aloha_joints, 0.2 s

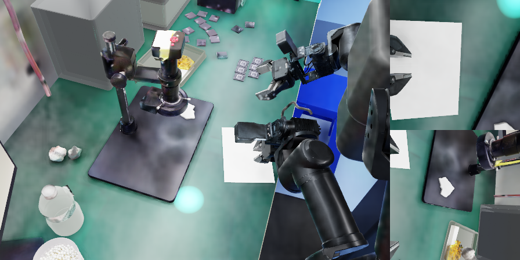R joints 57 -8 -2 -144 -4 30 4, 259 -217 126, 81 14 -56, 16 -99 -1, 107. L joints 11 26 -53 -125 83 14 75, 195 -17 59, 31 -22 -92, 24 -92 30, 23. Camera 221 593 889, 17 -60 -78, -96 -28 1
[0.194, 0.458, -0.926, -2.177, 1.447, 0.248, 1.306, 0.22, 0.994, -0.148, -0.029, -2.518, -0.073, 0.521, 0.073, 1.00]

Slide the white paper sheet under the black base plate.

[0.212, 0.494, -0.923, -2.203, 1.446, 0.251, 1.353, 0.22, 0.994, -0.148, -0.029, -2.518, -0.073, 0.521, 0.073, 1.00]
